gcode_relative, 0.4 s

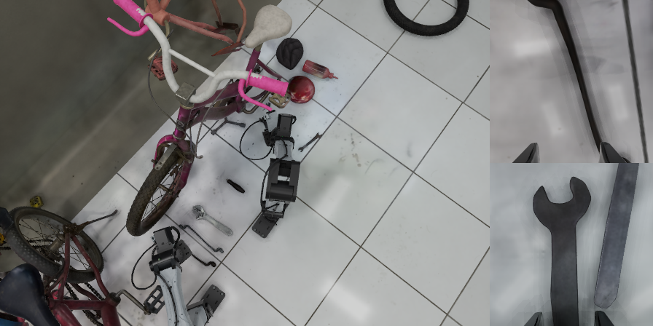R 208 -519 30, 47 -28 -84, -53 -85 0, 26. L 196 103 118, 7 -3 -100, -27 -96 1, 30. Camera 6 -77 1420, 15 -18 -97, -81 -59 -1

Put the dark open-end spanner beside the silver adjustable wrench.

T1 G91 G1 X-1.0 Y0.6 Z-1.0 A0.0 B0.0 C0.0 S25.0
